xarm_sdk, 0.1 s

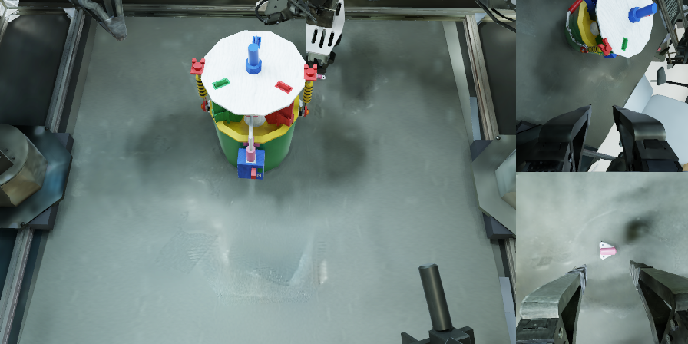R 263 -103 45, -3 1 -100, 97 -23 -3, 42. L 99 217 309, -36 -44 -82, -63 -54 57, 26. Camera -374 3 836, 44 2 -90, 3 -100 -1
right.set_servo_cartesian([262.7, -103.0, 45.4, -178.2, 0.0, 76.5])
right.set_gripper_position(564)
left.set_servo_cartesian([99.3, 217.1, 308.8, 145.4, -4.9, -46.1])
left.set_gripper_position(351)

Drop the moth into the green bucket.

right.set_servo_cartesian([262.9, -103.4, 40.0, -178.1, -0.4, 76.5])
right.set_gripper_position(568)
left.set_servo_cartesian([99.3, 217.0, 308.8, 145.4, -5.0, -46.1])
left.set_gripper_position(359)
